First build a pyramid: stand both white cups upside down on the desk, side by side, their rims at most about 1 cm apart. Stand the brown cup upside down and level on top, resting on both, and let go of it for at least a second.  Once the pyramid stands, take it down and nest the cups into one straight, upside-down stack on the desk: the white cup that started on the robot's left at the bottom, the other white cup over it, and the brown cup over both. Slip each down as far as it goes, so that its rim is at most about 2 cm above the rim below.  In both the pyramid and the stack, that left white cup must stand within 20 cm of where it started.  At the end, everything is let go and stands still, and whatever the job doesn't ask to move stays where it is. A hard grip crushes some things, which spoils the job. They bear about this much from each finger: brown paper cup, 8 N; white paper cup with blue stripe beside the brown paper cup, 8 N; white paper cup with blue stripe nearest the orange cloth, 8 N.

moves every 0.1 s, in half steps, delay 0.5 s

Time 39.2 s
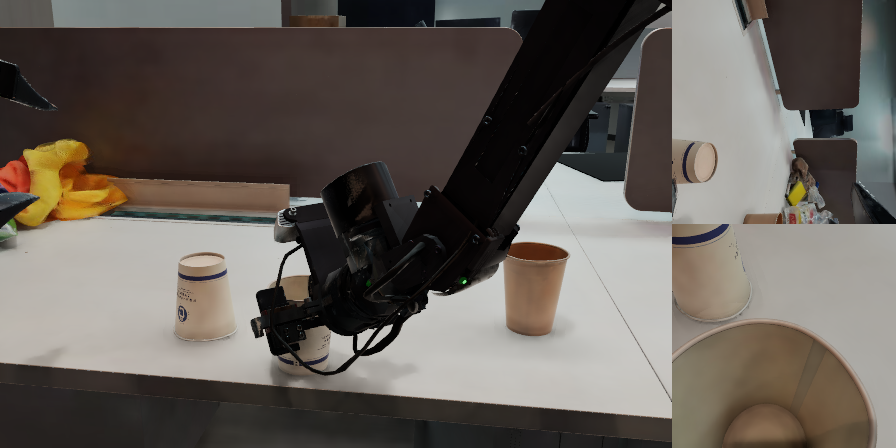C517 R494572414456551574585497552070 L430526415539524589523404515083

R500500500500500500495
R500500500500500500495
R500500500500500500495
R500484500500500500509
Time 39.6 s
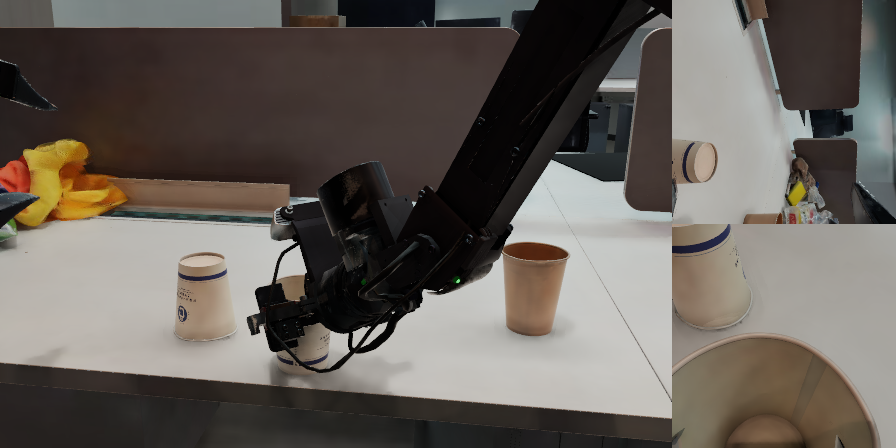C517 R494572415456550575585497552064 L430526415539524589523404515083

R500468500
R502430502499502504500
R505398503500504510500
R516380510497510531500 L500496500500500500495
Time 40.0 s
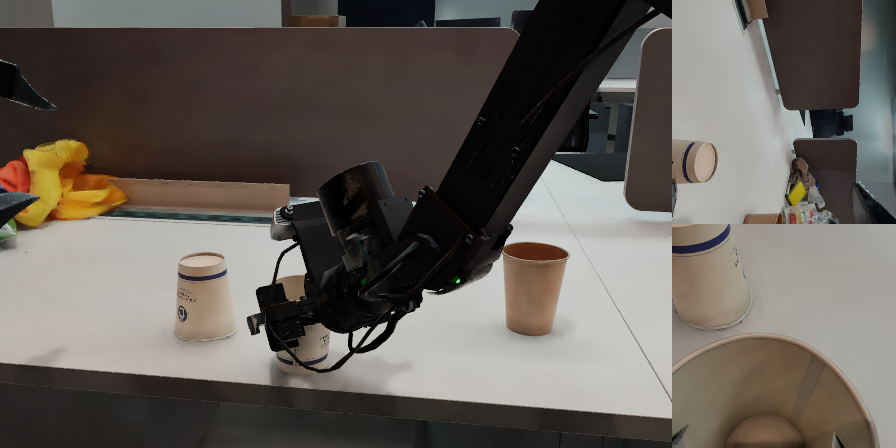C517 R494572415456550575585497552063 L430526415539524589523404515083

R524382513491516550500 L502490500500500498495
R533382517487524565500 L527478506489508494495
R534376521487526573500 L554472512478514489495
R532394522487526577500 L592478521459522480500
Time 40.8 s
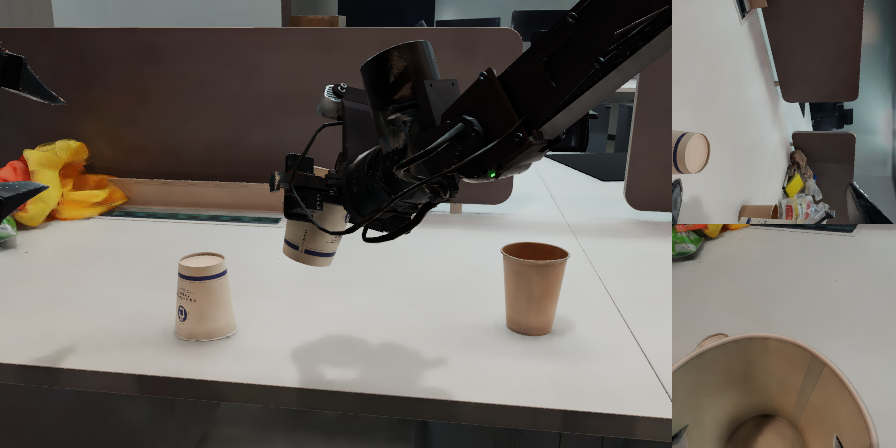C517 R499541418452537580587527540063 L435523416544526586522404518076

R534484527492528582500 L641498525437538469500
R536484527491528578500 L637496522437538471500
R536484527493526576500 L632496519439536471500
R527486520495520559500 L595496510452526479500
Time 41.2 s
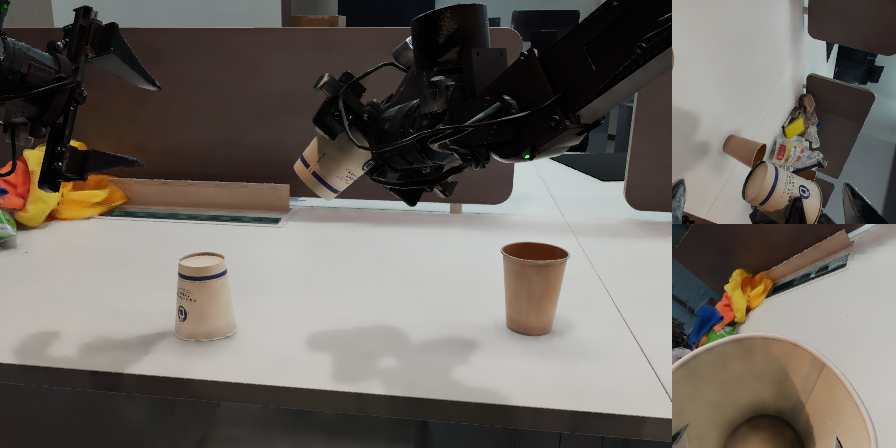C517 R506528423454519587569569522063 L458521423565544561516413546074

R520490513496514541500 L563494503467518485500
R511492506499506522500 L528492498482508490500
R504496501500502510500 L510496497491504495500
L501496496
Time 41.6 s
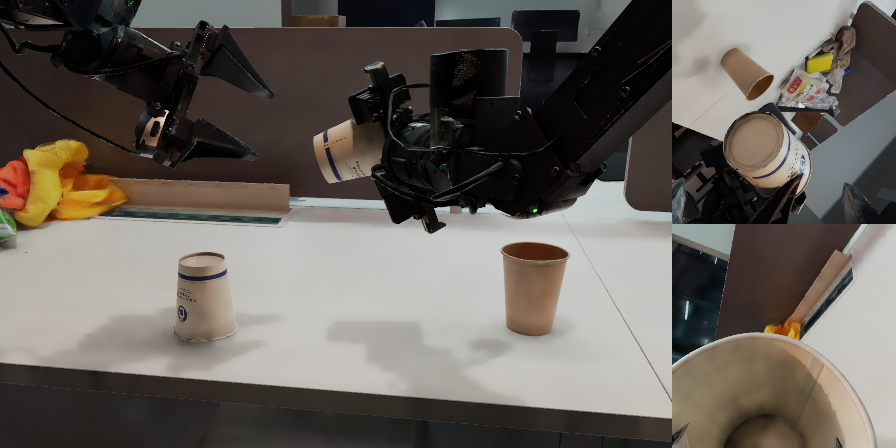C517 R512528428466503594526596506063 L488522431587546519517437576074

L500496498
L500496498
L499498496
L499498496
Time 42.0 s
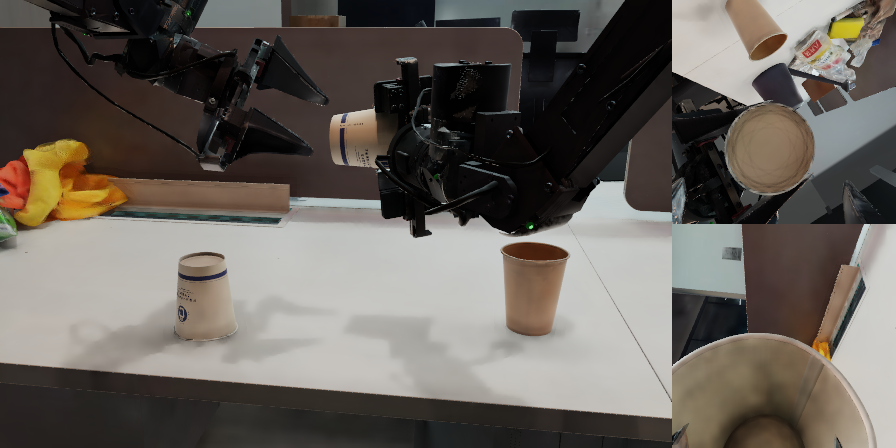C517 R515527430472500596510599503063 L496522432590542506519447582074

hold
hold
hold
hold
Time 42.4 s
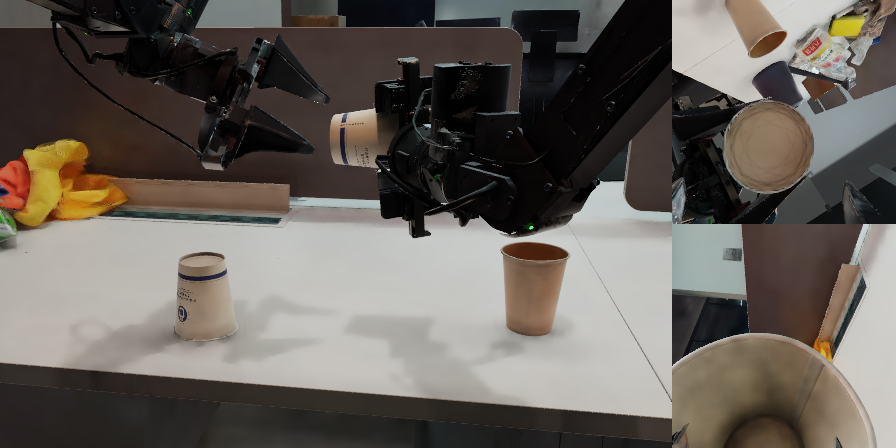C517 R515527430472500596509600503063 L497522433590542506519447582074

hold
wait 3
L503502504
L505506507
L518514511502498500495
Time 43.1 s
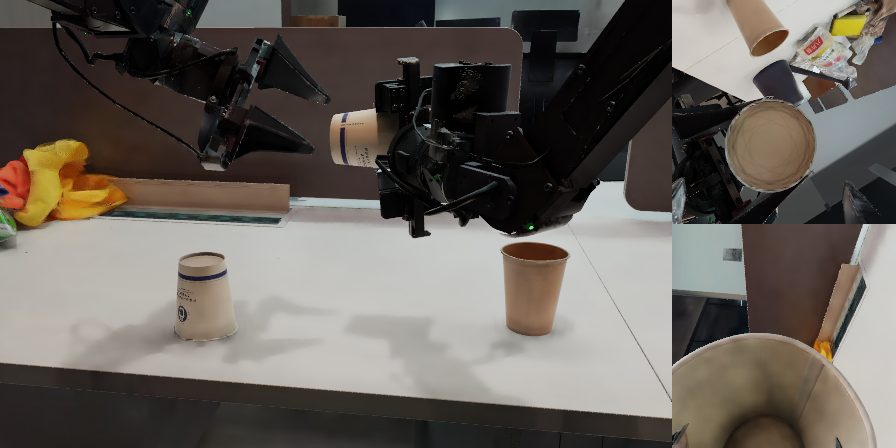C517 R515527430473499596509600503063 L497522432591542505519448583074

L531522516502498500495
L543526514502498500495
L546528513500498502495
L538520511
L526514510
L512504510504496499495
L503502510504496499495
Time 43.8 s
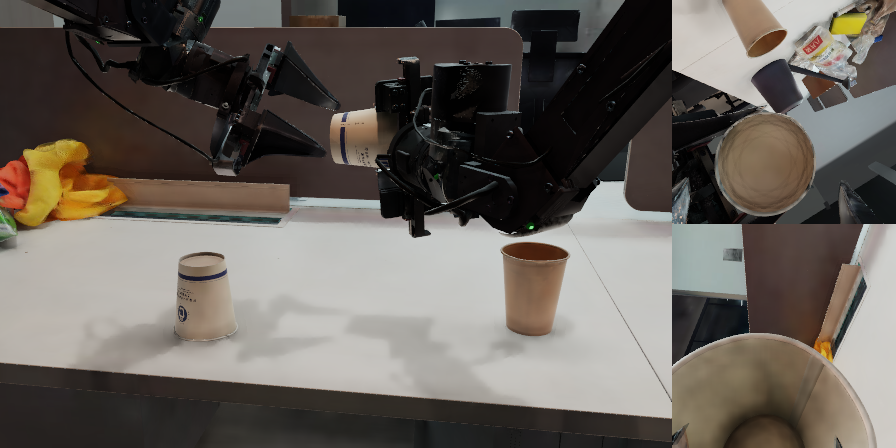C517 R515527430473499596509600503063 L501524433591541505519448583069

L501502506502498502495
L501506504500498502495
L501506504500498502495
L501504504502498502495
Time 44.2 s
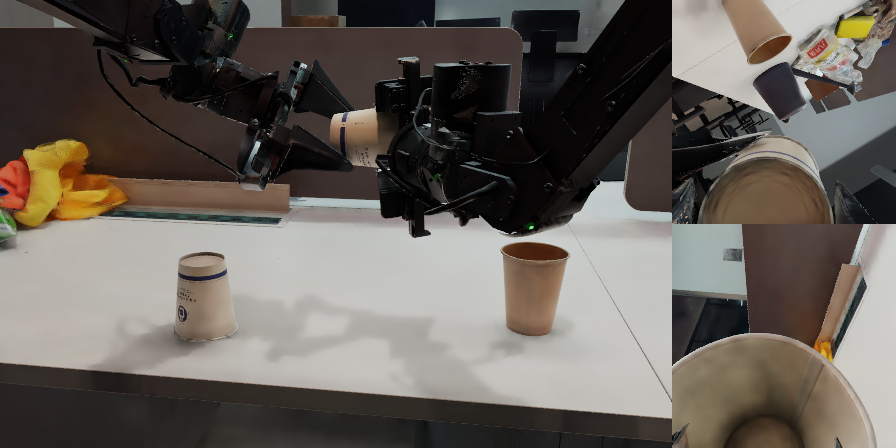C517 R515527430473499596509600503063 L507528434591542504520448583064

L501504504502498502495
L499504506502498502495
L499504506502498502495
L501504506502498502509
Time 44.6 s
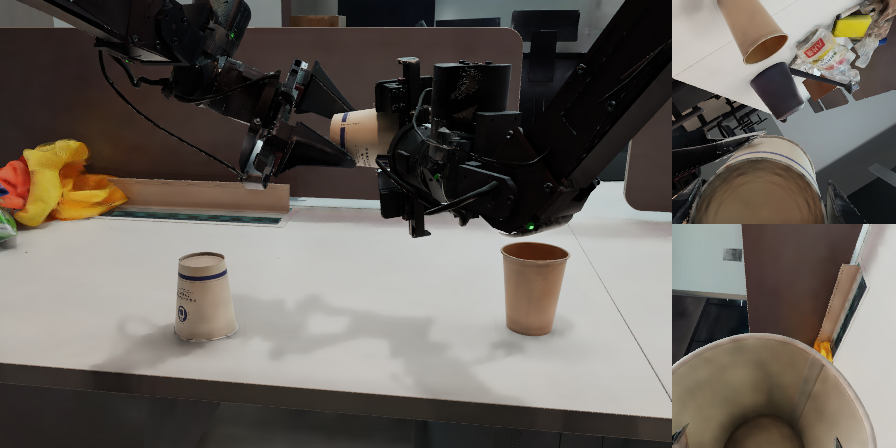C517 R515527430473499596509600503063 L507528434591541505519448583057

R500500500500500500525 L501504504
R500500500500500500525 L499504506
R500502490500500500514 L501504506
R501502480 L501504504
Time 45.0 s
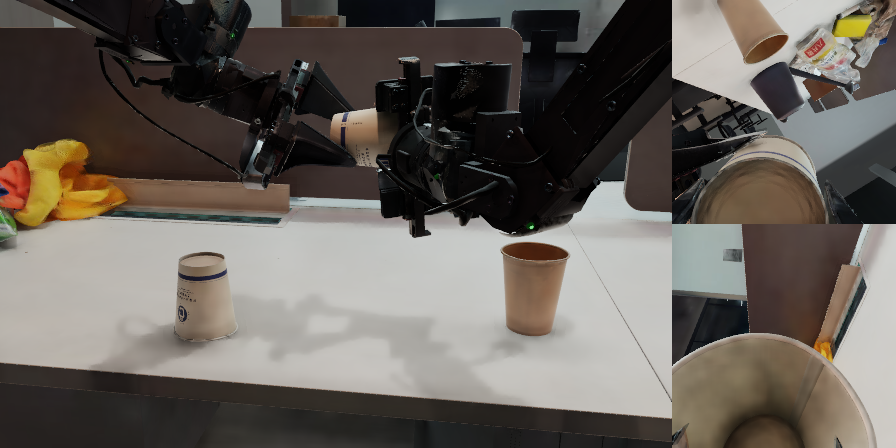C517 R515527430473499596509600503063 L507528434591541505519448583055

R504502443501500496500 L499504504
R509502410501500492500 L497504505505500505500
R531502421498496470495 L489506506517508518500
R553508446495496450495 L481506507531516530500
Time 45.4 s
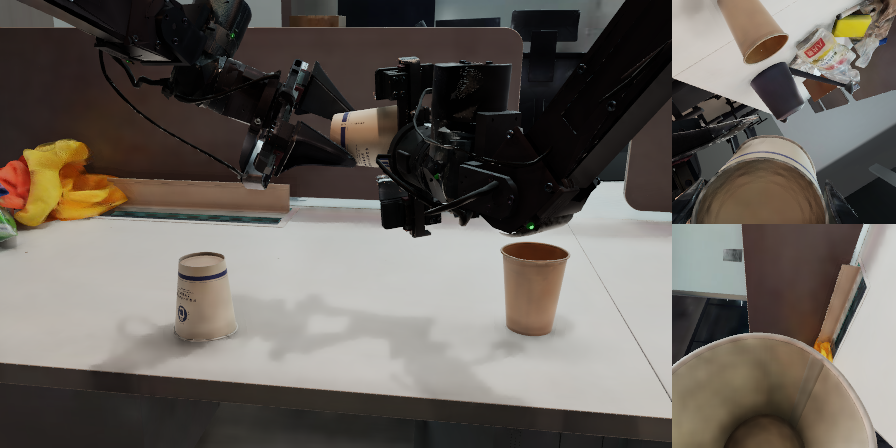C517 R515527430473500596509600503087 L507528434591541505519448583055

R566516482492492430500 L470514504543526542500
R570522506488488417500 L464518501550532551500
R571520518487486413500 L460522500553534557500
R571516516487486413500 L457520498553536559500
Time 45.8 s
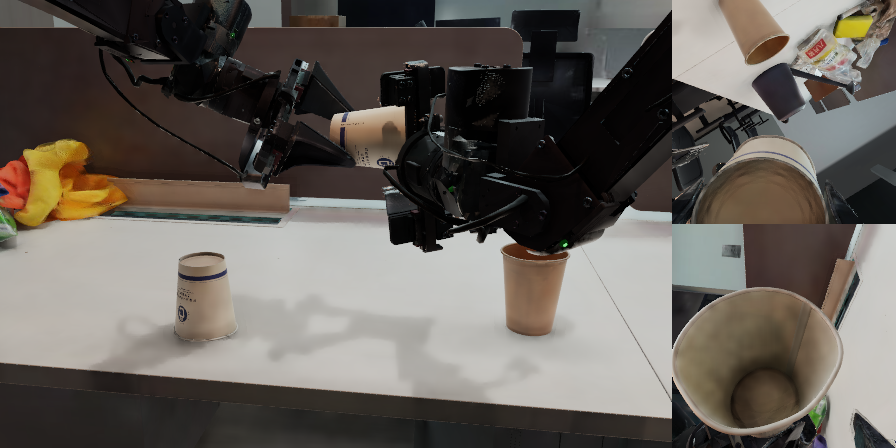C517 R516527418472501596513599503086 L507527434590543504522447582055

R573520515487486413500 L457520498553536559500
R575520515487486413500 L456518501553536559500
R575542517487484413500 L456518505555536558500
R578566519487484413500 L456516507555536558500
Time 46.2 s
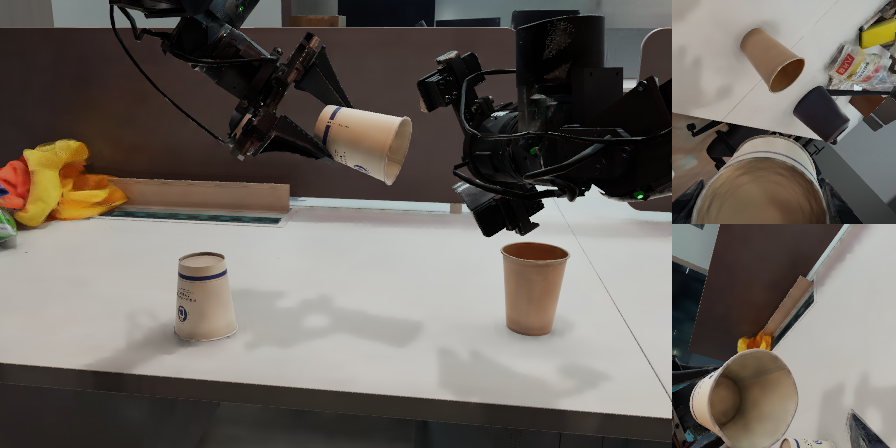C517 R533526416473520594557582499083 L502526435575566506552436556055

R569596516488486423500 L456536507555536558500
R561606517492488432500 L455552509557536558500
R539598514497492456500 L460582514557534556500
R520580511502494475500 L464596519556534552500
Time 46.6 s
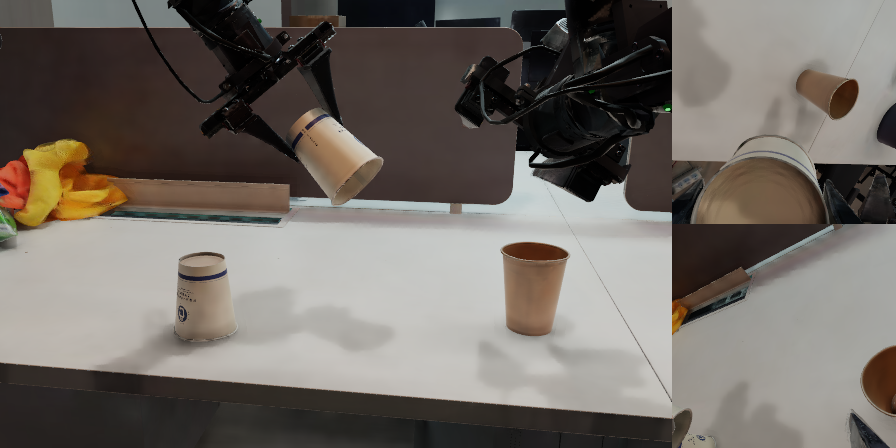C517 R548529419482539590591542500083 L497527434551584516582446520055

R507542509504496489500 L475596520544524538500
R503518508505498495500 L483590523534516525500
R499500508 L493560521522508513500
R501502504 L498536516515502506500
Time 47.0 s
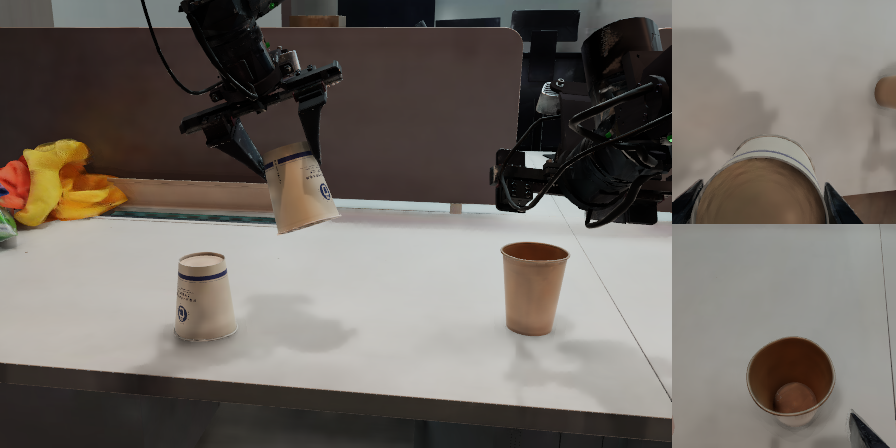C517 R559546421494551586600505504083 L491536432529590532596473489055

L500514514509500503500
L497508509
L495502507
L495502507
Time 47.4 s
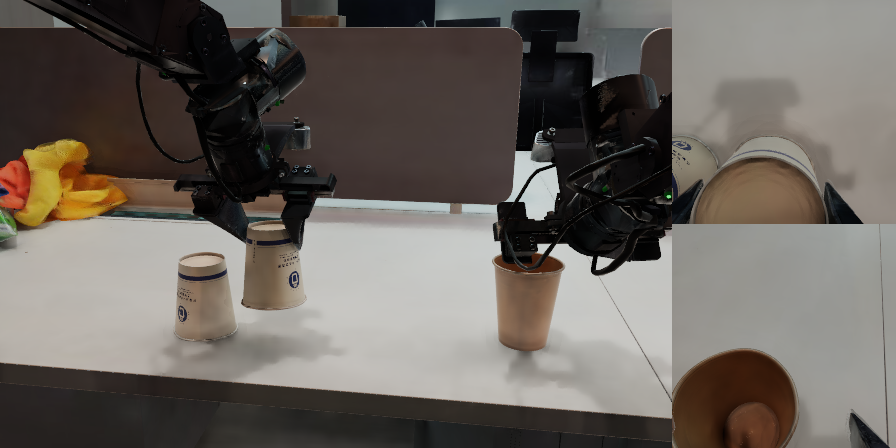C517 R560555422495550586600497507083 L487556432516587547595498470055

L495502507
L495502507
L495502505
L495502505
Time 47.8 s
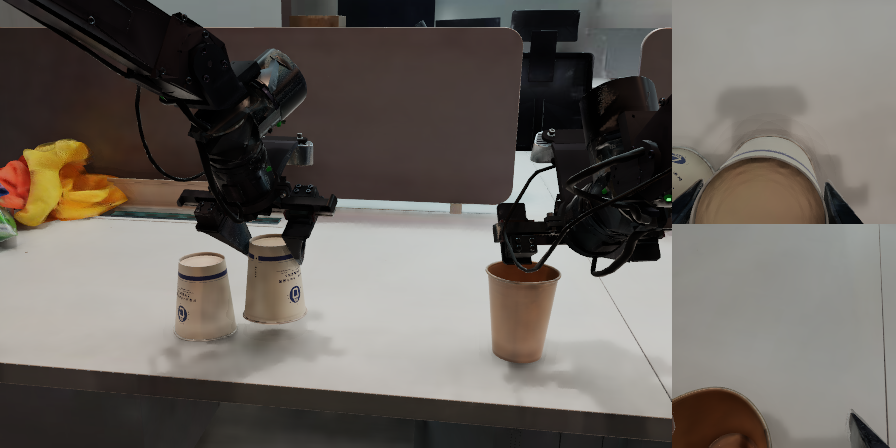C517 R560555422496550587600497507083 L488559433517585549595500469055

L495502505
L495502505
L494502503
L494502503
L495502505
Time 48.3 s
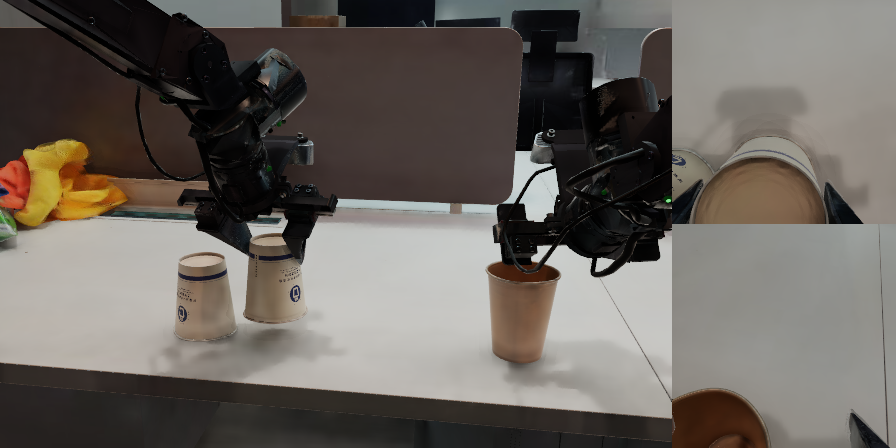C517 R560555422496550587600497507083 L488559433517585550595500469055

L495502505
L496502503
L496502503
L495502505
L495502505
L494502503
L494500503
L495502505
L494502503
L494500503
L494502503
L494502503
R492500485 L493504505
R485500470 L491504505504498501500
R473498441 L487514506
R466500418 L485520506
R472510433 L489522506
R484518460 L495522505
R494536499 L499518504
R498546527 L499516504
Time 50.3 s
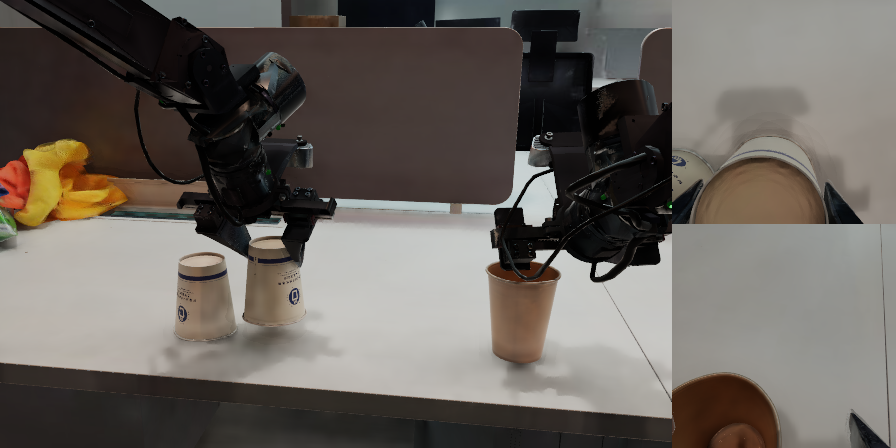C517 R559555418495549587600496507083 L487561433516585550595500469055

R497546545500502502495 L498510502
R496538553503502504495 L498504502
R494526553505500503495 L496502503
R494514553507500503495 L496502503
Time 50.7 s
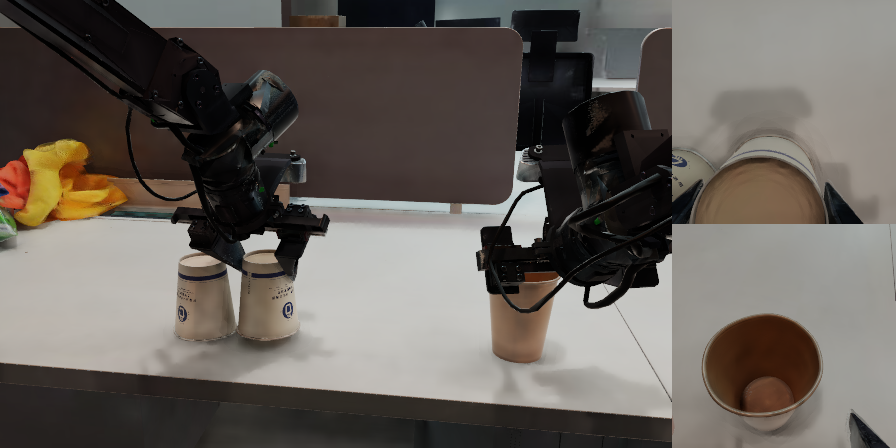C517 R553559408495550586600496508083 L486565433516584551595500469055

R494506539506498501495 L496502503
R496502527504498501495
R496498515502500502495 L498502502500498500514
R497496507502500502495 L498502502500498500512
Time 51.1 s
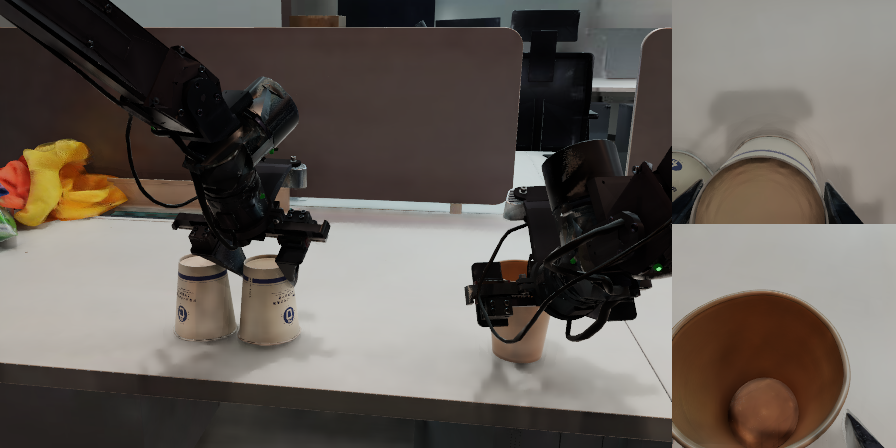C517 R553568415497552585600496507078 L486566434516584551595500469055

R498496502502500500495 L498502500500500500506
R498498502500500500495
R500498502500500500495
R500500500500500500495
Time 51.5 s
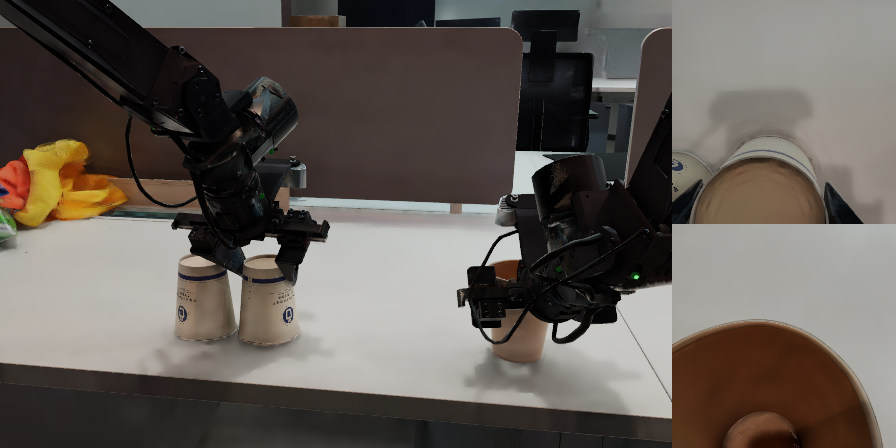C517 R553571421496551586600497506071 L486566434516584551595500469058

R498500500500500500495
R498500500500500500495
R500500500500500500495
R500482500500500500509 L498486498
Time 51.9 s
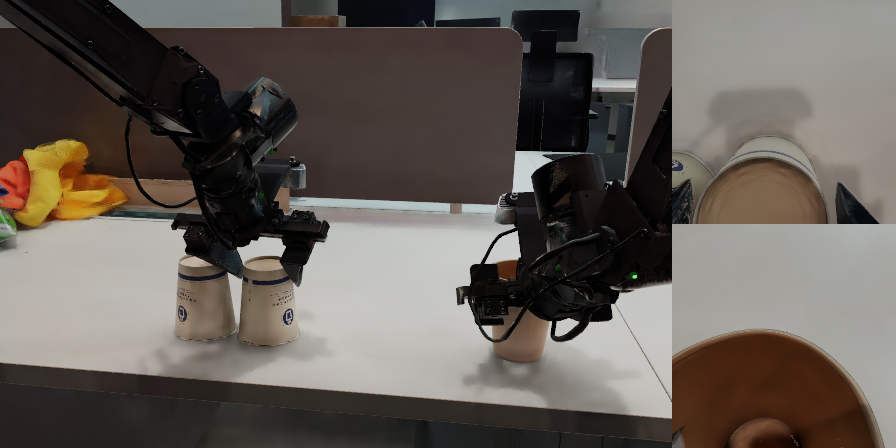C517 R553571422496550587600497506065 L485566434516584551595500469067

R500466500 L497470496
R494426501501500506500 L497436492
R488400502500502512500 L497412490
R468382503501504536500 L495396491500498500506
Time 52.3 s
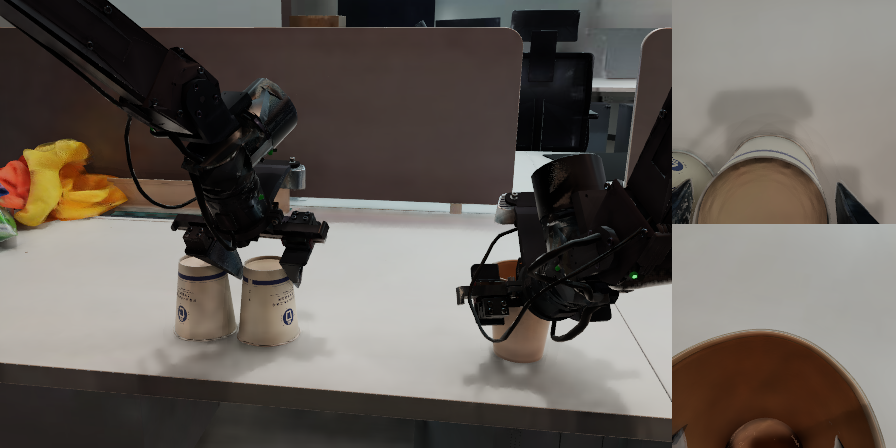C517 R553570422496550587600497506064 L485566434516584551595500469067

R452384501501506559500 L493394491498498502506
R438386503503506574500 L497386490487490492500
R432386506504508582500 L502382488475484481500
R428410509505510586500 L510402484458476466500
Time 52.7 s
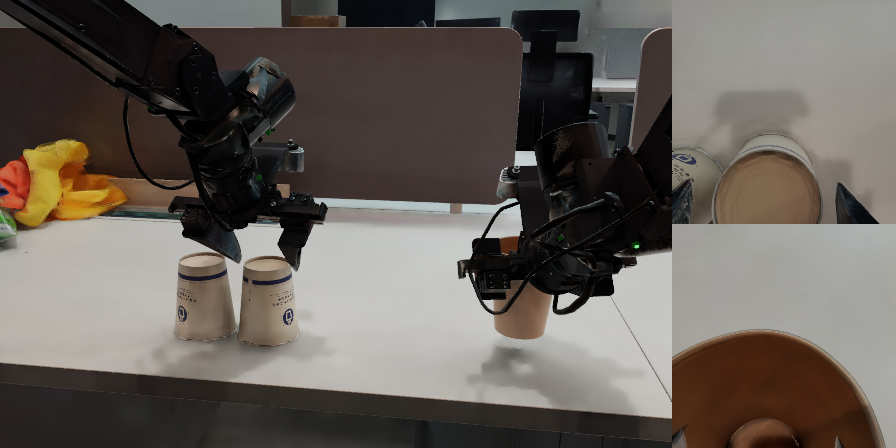C517 R552561423496548587600498506064 L485559433517584551595500469067

R431432510507510588500 L511430478445470458500
R431460512507510588500 L517466477438466451500
R431476514509510588500 L521490477438464449500
R436486516509512588500 L526502482440464448500
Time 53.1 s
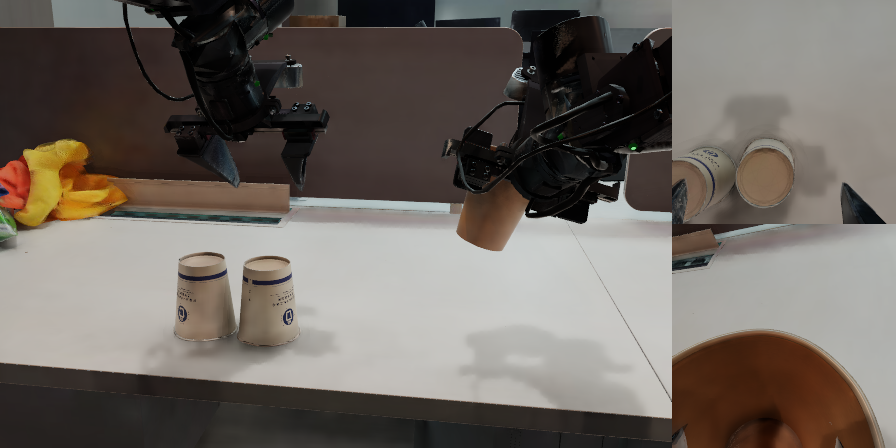C517 R543538424483541590594533503064 L486535434520584550596494472072

R438480517511512589500 L528500486441464446500
R451476513513512575500 L528496488443464444500
R461476510511510563500 L531494489443464444500
R483480507508506537500 L531484491445464442500
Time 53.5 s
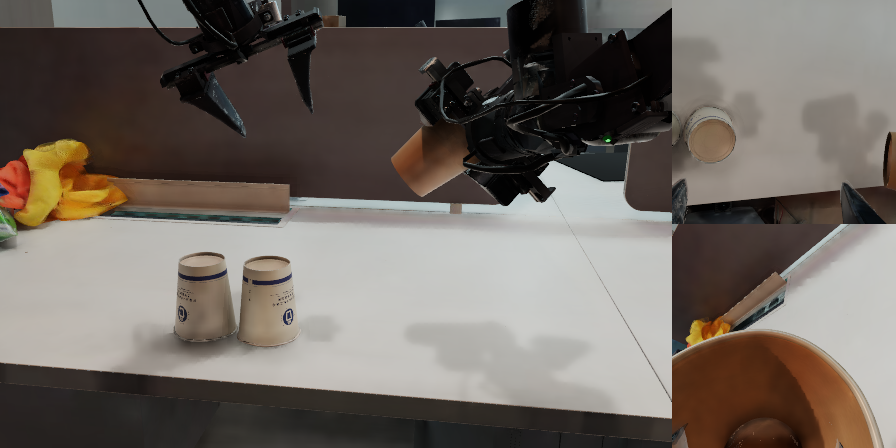C517 R528529427470522593559581500064 L488521433540588527591458502072

R494484503505502519500 L531482491445466442500
R500486500503502508500 L529482494447466443500
R500494500 L530480496449466445500
R500496500 L524478496461476457500
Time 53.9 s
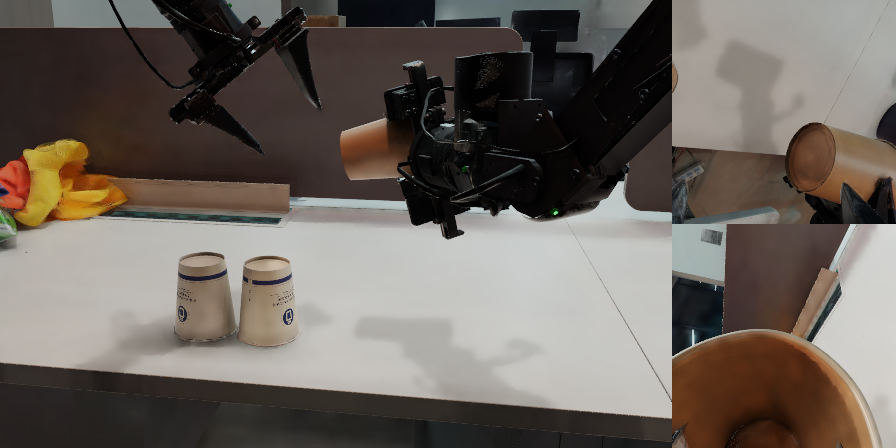C517 R518529429471505595521598501064 L491523433560579510572441537072

R498496500 L518478499473484468500
R498496500 L510482499485492482500
R498494500 L506486497495498491500
R498494500 L501490496
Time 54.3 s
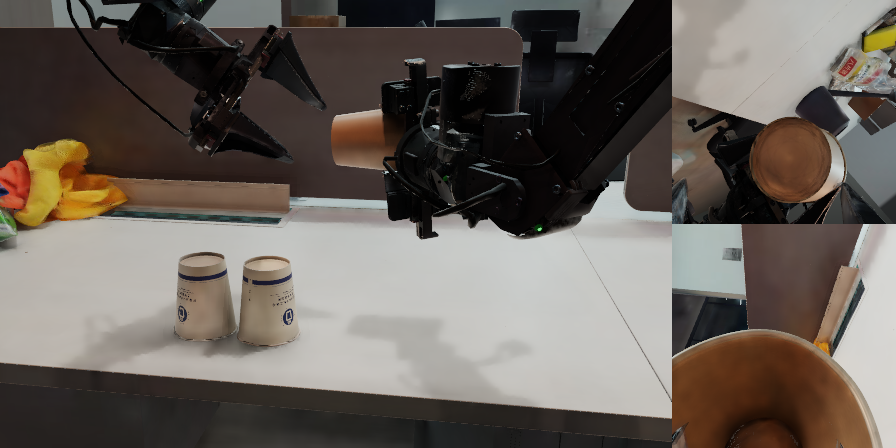C517 R516527430473500596510599503064 L494524432582557504538441571072

R498494500 L501492496
R498494500 L501494496
R498494500 L501494496
R498496500 L501492496
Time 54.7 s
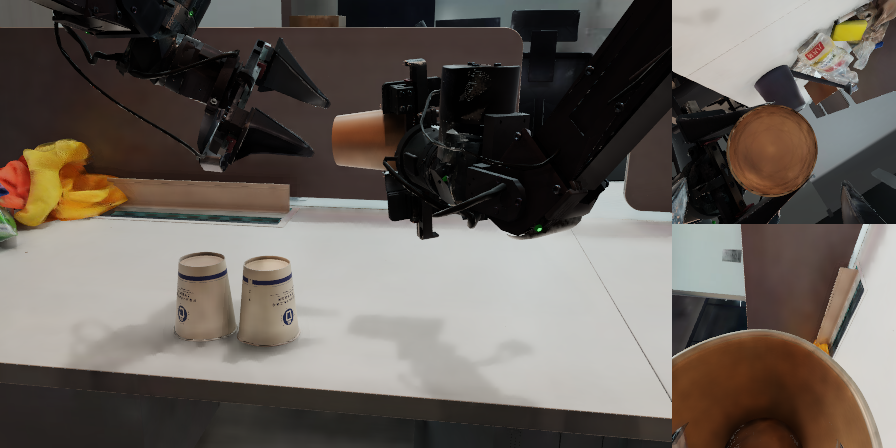C517 R516527430473500596510599503064 L497523432590543506519447583072

L501492496
L501492496
L501494496
L501492496
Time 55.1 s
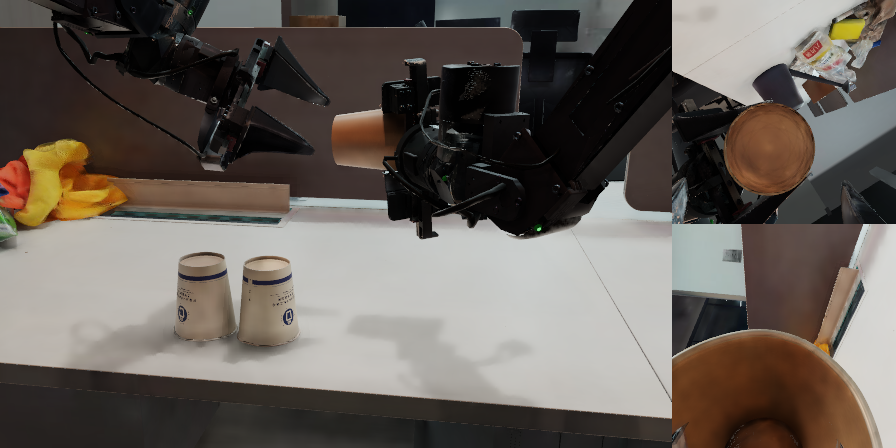C517 R516527430473499596509600503064 L497523432590543506519447583072

L501494496
L501494496
L501494496
L501494496
L501494496
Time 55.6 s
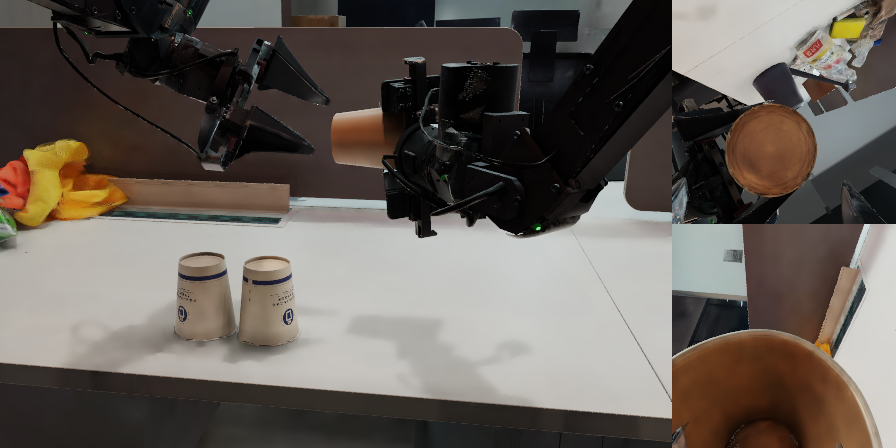C517 R516527430473499596509600503064 L497522432590543506519447583072

L502496498
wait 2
L503502504
L507506505
L520516509500500500495
L532524513500500500495
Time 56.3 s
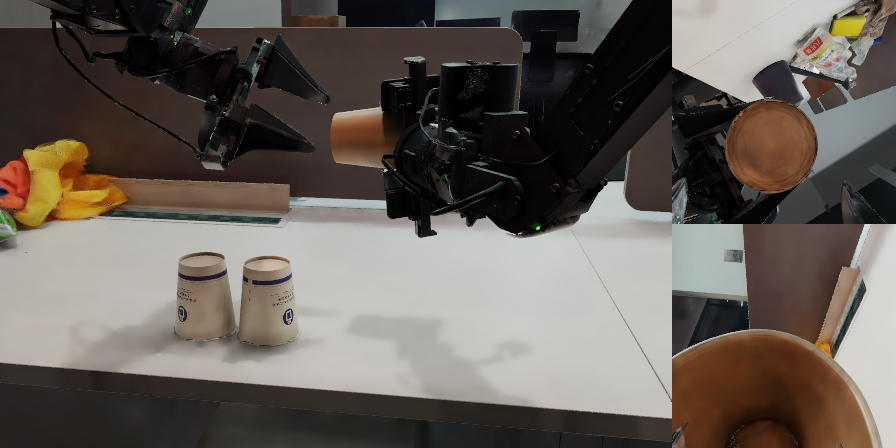C517 R516527430473499596509600503064 L497522432590542506519447583072

L544528514500500500495
L548528513
L538520511
L526512510
L512506510502496502495
L503504508500496502495
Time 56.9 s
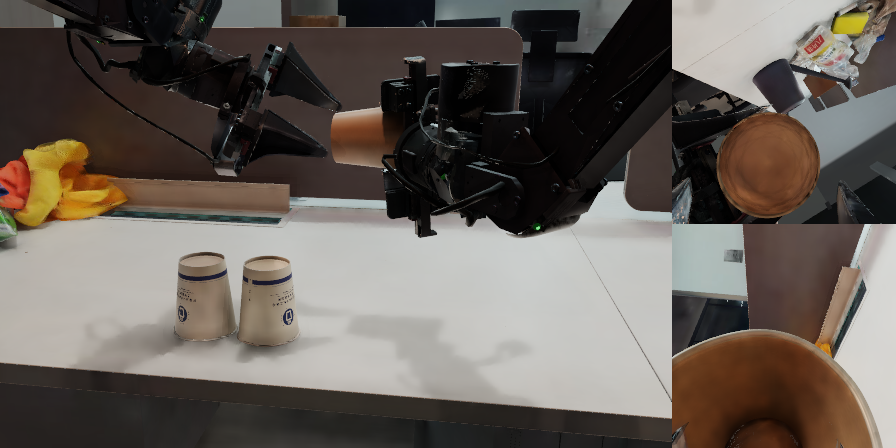C517 R516527430473499596509600503064 L501524433591541504520448583067

L501504506500496502495
L501504506500498502495
L501504506502498502495
L501504504500498502495
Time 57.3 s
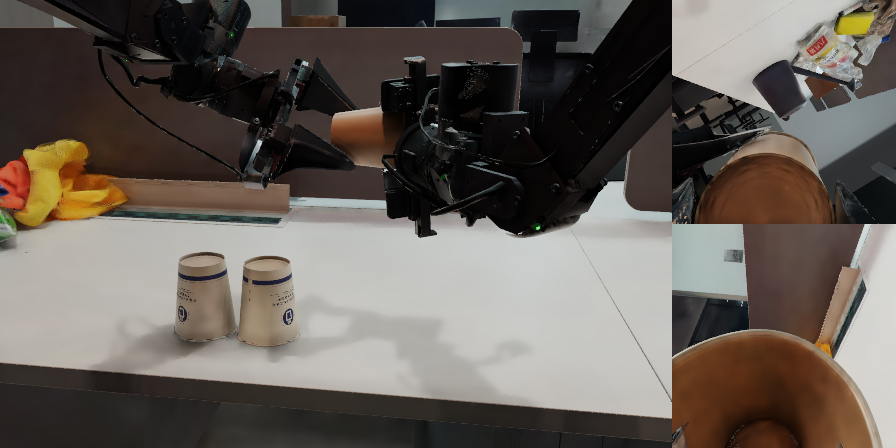C517 R516527430473499596509600503064 L507527434591541504520448583065

L501506504500498502495
L501506504500498502495
L501506504500498502495
L501506504500498502495
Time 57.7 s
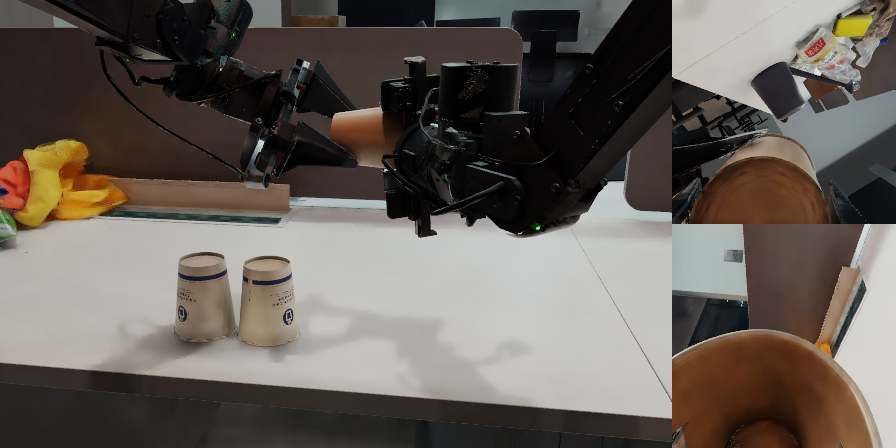C517 R516527430473499596509600503064 L507527434591542505520448583058

R500500500500500500524 L501506504500498502509
R502500500500500500524 L501506504
R500500490500500500513 L500504502
R501502480
